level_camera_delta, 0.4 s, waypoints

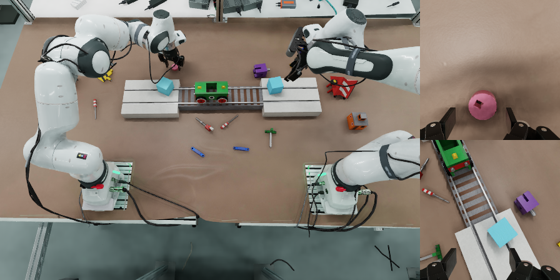R 323 893 651, -28 95 12, 41 0 91, 73. L -223 1135 872, 0 100 -1, 96 0 -28, 68. Camera 1157, -2 93 36, 100 2 0

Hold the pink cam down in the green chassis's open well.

R500500500500500500499 L504508509501500500499
